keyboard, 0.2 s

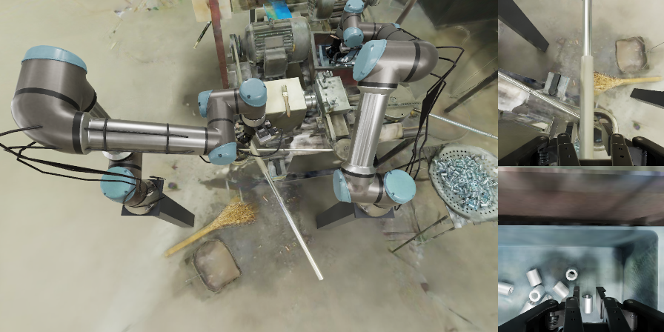R 438 1064 996, 0 100 -1, -100 0 -1, 24. L 5 870 425, 0 100 0, -90 0 -44, 40. Camera 1846, -2 94 34, 100 2 0

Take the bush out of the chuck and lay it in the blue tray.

R> r46 x1 L> x1
